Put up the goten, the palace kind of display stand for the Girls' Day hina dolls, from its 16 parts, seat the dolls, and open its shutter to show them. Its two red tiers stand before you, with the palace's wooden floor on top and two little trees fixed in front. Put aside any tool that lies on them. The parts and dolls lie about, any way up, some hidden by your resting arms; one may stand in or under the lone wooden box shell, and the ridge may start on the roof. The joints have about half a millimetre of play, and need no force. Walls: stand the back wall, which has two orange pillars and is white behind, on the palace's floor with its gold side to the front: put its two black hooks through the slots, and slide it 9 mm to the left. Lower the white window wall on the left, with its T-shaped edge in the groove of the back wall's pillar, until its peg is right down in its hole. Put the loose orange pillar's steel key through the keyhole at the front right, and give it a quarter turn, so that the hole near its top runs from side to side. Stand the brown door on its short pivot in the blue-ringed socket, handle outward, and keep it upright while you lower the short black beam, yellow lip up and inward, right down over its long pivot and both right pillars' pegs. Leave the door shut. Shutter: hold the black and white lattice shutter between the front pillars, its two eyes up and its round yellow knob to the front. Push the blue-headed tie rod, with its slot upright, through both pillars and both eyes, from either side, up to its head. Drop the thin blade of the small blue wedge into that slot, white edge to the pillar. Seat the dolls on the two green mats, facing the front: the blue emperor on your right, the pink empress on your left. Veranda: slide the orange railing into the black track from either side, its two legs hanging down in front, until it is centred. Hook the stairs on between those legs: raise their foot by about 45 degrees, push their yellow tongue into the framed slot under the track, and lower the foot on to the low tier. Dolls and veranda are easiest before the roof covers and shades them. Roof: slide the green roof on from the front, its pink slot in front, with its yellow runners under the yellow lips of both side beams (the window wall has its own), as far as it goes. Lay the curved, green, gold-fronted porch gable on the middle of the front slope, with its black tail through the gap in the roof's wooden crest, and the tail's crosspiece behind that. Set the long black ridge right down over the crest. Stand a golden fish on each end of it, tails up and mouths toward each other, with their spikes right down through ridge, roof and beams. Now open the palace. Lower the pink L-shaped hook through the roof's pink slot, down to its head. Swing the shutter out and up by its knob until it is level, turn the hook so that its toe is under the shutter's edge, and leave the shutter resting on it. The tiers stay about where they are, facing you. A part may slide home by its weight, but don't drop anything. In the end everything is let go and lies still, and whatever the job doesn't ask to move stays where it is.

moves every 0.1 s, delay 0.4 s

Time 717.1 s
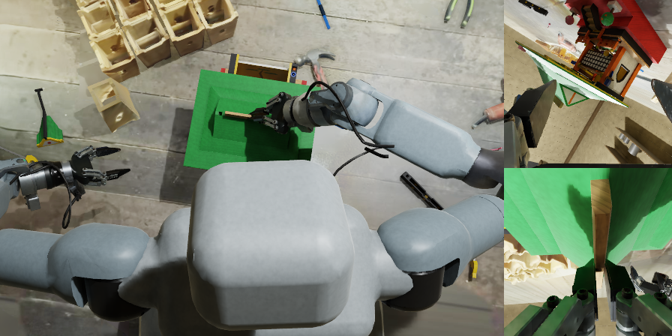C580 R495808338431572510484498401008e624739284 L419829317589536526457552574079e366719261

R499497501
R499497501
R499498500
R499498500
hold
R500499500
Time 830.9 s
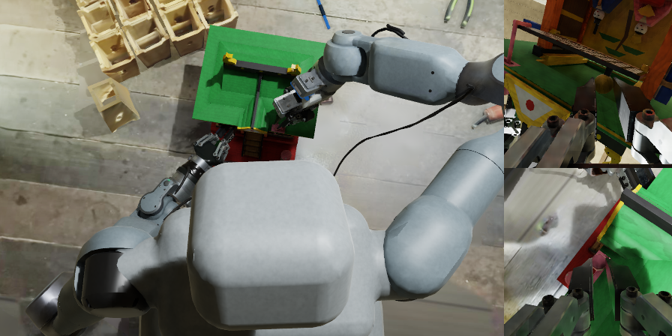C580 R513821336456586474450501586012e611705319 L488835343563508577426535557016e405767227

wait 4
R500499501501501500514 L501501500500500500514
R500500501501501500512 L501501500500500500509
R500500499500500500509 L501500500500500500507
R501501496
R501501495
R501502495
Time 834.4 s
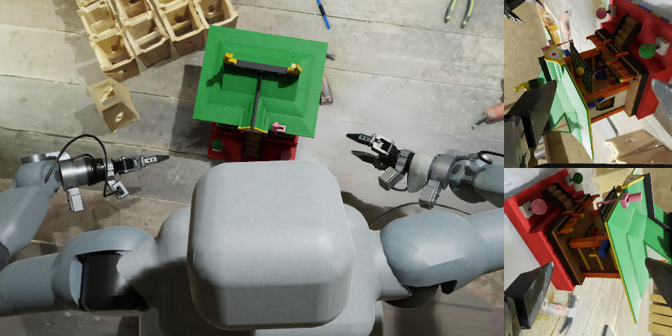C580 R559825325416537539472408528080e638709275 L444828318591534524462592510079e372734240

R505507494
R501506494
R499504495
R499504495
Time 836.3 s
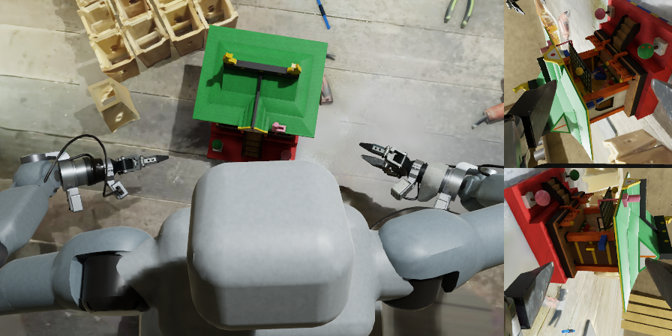C580 R564828322414529542477404518080e636716277 L444828318591535524462592510079e371733240

R494506506500499501494
R489510513501498501494
R482514523502497502488
R480517529503497502488
R474522536503497503488
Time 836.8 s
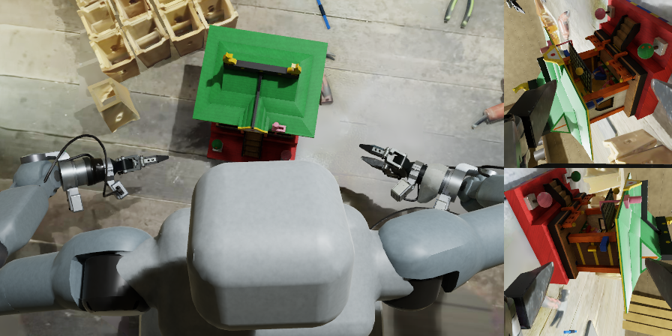C580 R563830323413529541477404519077e634719279 L444828318591535524462592510079e371733240

R472526540503496503488
R469528543504495502488
R469529545505496502488e457547518
R471526541504497502488e456545512
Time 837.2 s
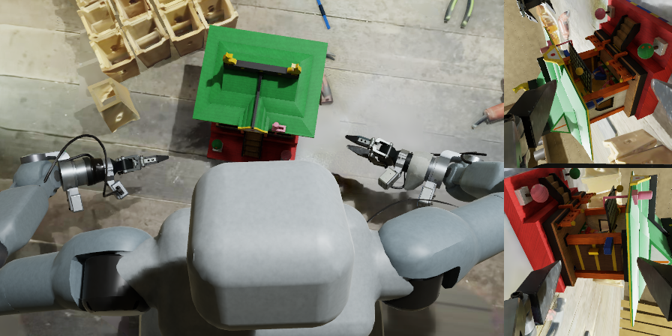C580 R555836333411525538480403515064e627729286 L444828318591535524462592510079e371733240

R474524536503498501488
R477517527503499500488
R476511520502499500488
R481507513500500500488
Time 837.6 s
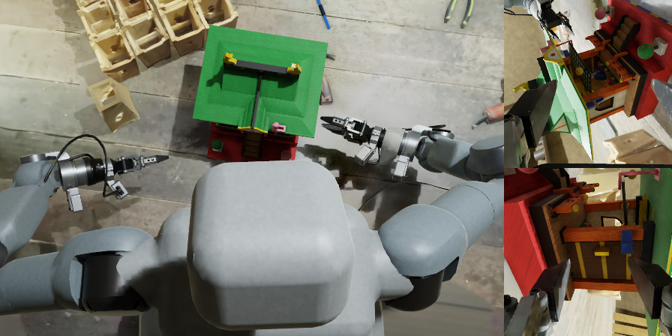C580 R540846349407518533484402509048e612745295 L444828318591535524462592510079e371733240

R484504511500500500488
R493503505500500500488
R498500503501500500488
R502500501500501500488
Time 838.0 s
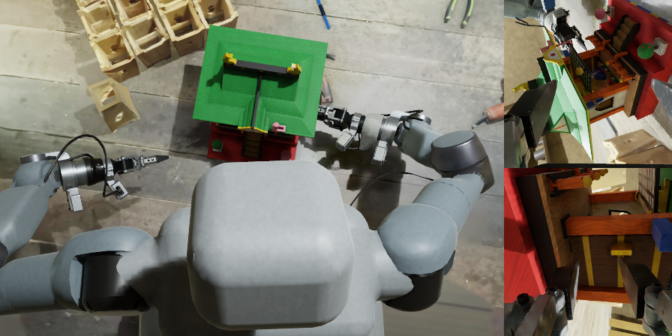C580 R530852357407517531484401507032e600754298 L444828318591535524462592510079e371733240

R501499501500501500489
R501499501500500500491
R501499501500500500494
hold
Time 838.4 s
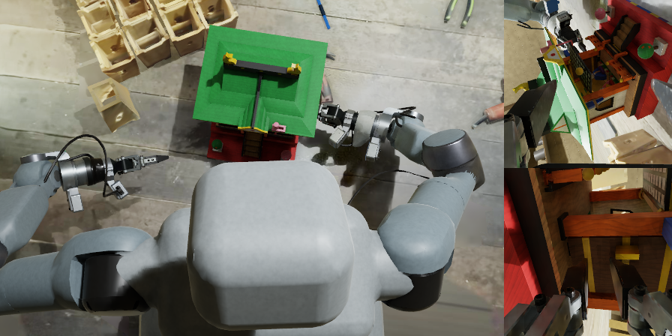C580 R528852358407517532484402507016e598756299 L444828318591535524462592510079e371733240

hold
hold
hold
hold
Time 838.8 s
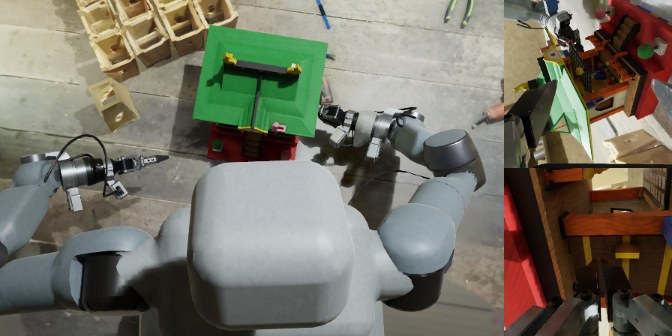C580 R528852358407517532484402507003e598755299 L444828318591535524462592510079e371733240

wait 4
R497501501
R494501501
R491501501
R491501500
R491501501501499501500
R493501501
R496502499
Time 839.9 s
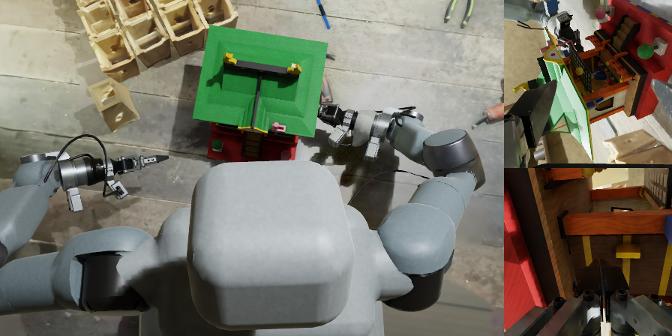C580 R527853359407518532484402507002e597756299 L444828318591535524462592510079e371733240

R498502497
R496502497
R494501498
R496500499
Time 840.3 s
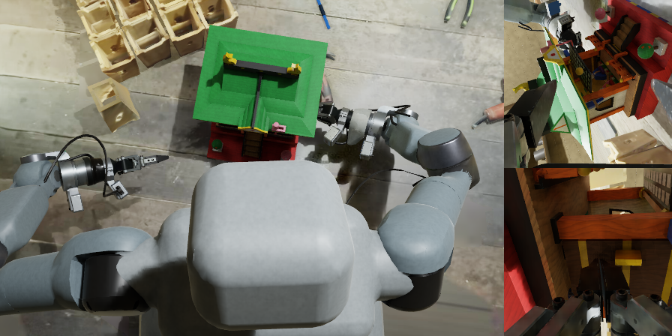C580 R524852360407517531485401506002e596757300 L444828318591535524462592510079e371733240

R497500499e502502496
Re502502496
hold
hold
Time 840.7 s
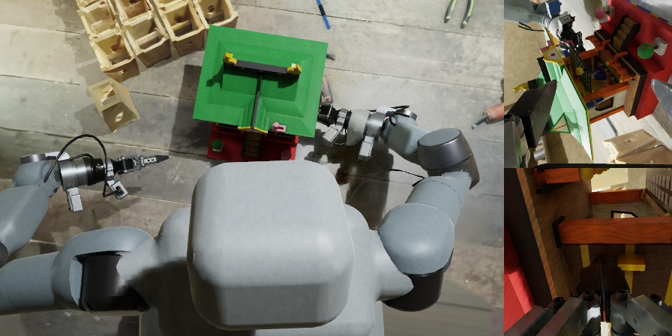C580 R523853359406517531484401506002e596757299 L444828318591535524462592510079e371733240

hold
hold
hold
hold
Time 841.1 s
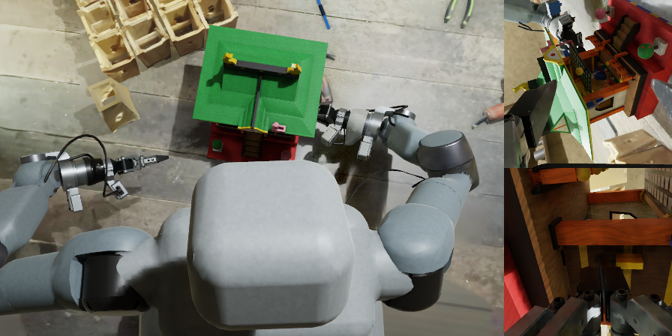C580 R523853359407517531484401506002e597757298 L444828318591535524462592510079e371733240

hold
R509498497
R518496494
R530495490
R533494488
R525496490
R524496490
R528494488
R536495487e516496486
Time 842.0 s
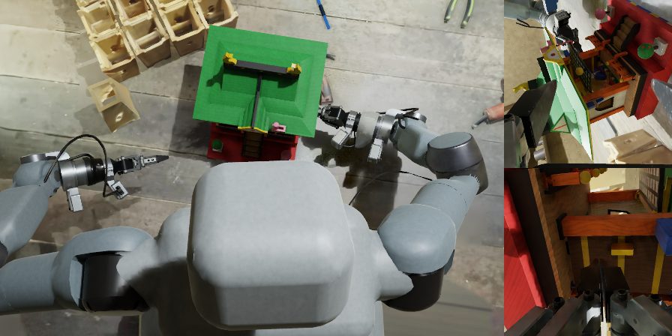C580 R533851356407517531484401506002e601755297 L444828318591535524462592510079e371733240

R535495488500500500540e514497486
R531493493500502501540
R526496494500501500540
R521497494500500499529
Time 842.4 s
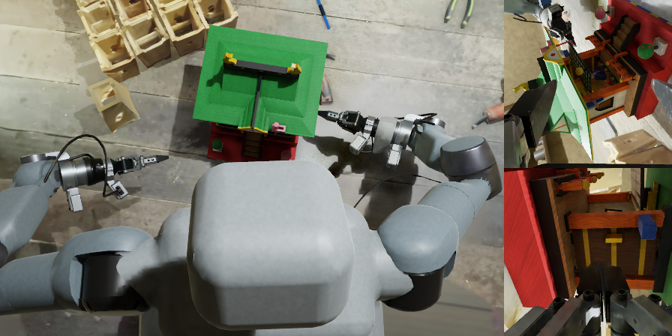C580 R544849351406517530484401506002e606753294 L444828318591535524462592510079e371733240

R515498495500500499517
R513498495500500500508
R509498495
R509500496
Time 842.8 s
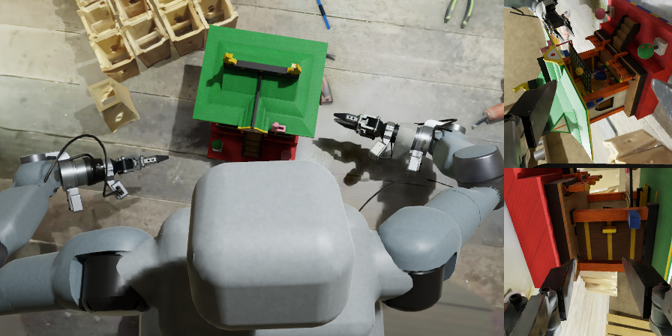C580 R554847348407517531485401506052e609752290 L444828318591535524462592510079e371733240

R508499497
R508499497e503501493
R508499497e504501493
R509497501
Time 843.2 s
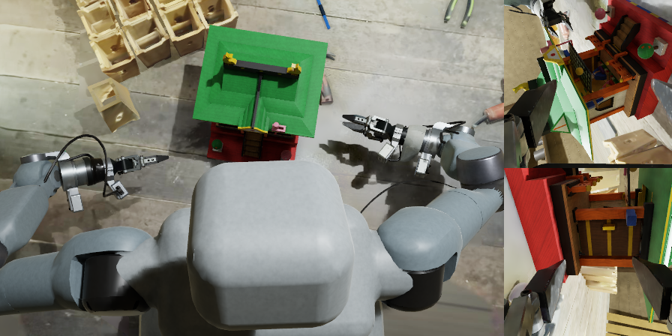C580 R558846347407516532485401506060e610752289 L444828318591535524462592510079e371733240

R506498500
R503499499
hold
hold
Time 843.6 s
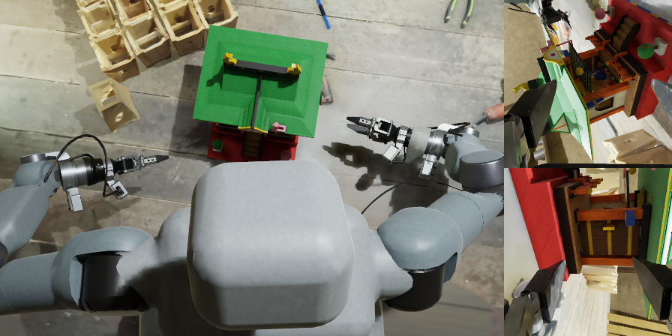C580 R561846346406517531485401506060e611752288 L444828318591535524462592510079e371733240

hold
hold
hold
hold
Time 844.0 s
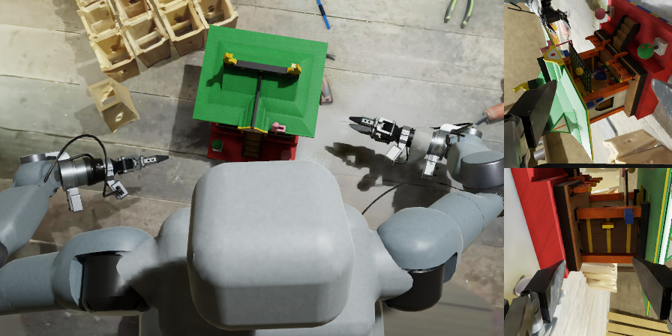C580 R562846346407517531484401506060e611752288 L444828318591535524462592510079e371733240

hold
hold
hold
hold
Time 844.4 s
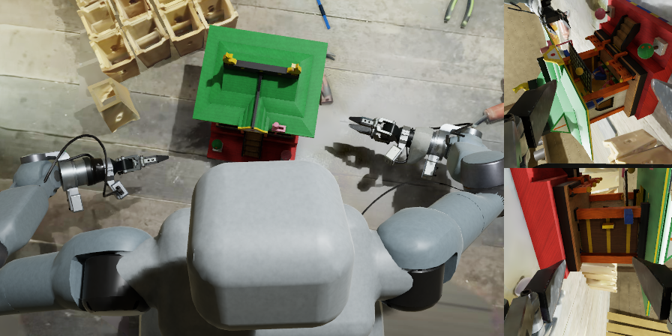C580 R562846346407517531485401506060e611752287 L444828318591535524462592510079e371733240

hold
hold
hold
hold
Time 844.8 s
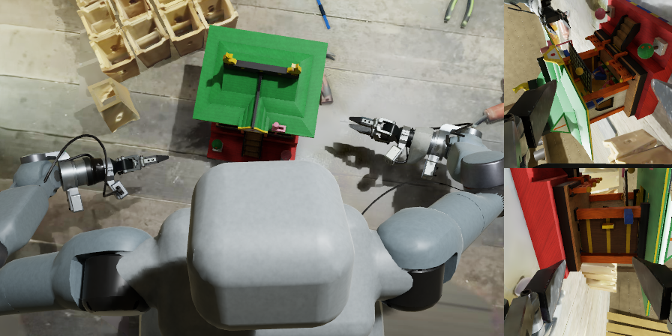C580 R562846346407517531485401506060e611752287 L444828318591535524462592510079e371733240

done
